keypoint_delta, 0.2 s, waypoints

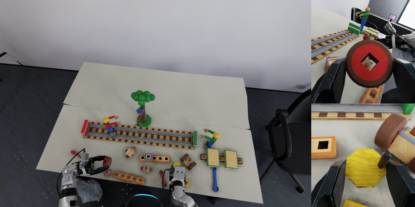R 127 1040 208, 9 52 85, 99 0 -11, 43. L -219 939 208, 97 1 26, 24 -33 -91, 51. Camera 1073, 1 87 49, 100 -1 0

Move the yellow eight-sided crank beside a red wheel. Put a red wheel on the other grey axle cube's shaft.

R500510500543501495457501504 L501499499489515540508488464
